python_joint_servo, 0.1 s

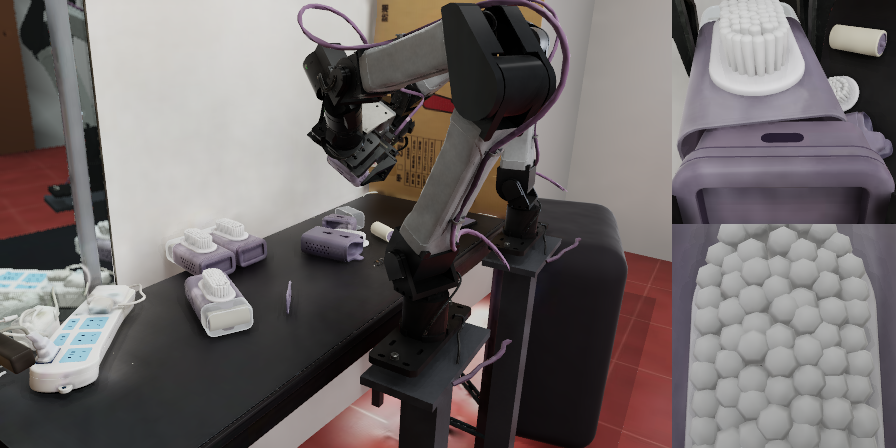R joints 3 92 54 -29 -64 -104, 306 -61 175, 12 91 -41, 80 15 57, 72. L joints -24 64 48 -29 28 66, 254 33 221, 38 -68 -62, -86 -1 -51, 69. Camera -272 868 447, 52 -79 -34, -83 -55 0
right.servo_j([0.059, 1.598, 0.937, -0.508, -1.112, -1.810])
right.gripper.move(0.072)
left.servo_j([-0.413, 1.112, 0.834, -0.510, 0.491, 1.154])
left.gripper.move(0.069)

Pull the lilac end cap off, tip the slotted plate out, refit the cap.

right.gripper.move(0.052)
left.servo_j([-0.417, 1.121, 0.871, -0.524, 0.479, 1.141])
left.gripper.move(0.052)
